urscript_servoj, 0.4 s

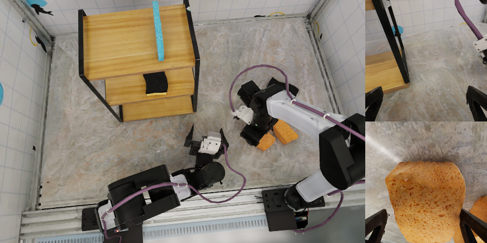R joints 23 101 59 -60 3 -20, 229 -222 34, -17 -13 -98, 67 -74 -2, 79. L joints -75 117 39 58 -60 -11, 251 -38 88, 96 -22 -16, -24 -97 -10, 95. Camera 28 58 873, 32 -2 -95, -9 -100 -1
servoj([0.4002, 1.7679, 1.0381, -1.0486, 0.0439, -0.3410]) # right
rq_move(44) # right
servoj([-1.3128, 2.0408, 0.6797, 1.0162, -1.0391, -0.2001]) # left
rq_move(2) # left

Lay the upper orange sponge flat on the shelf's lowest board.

servoj([0.3955, 1.8034, 0.9750, -0.9350, 0.0460, -0.3534]) # right
rq_move(0) # left
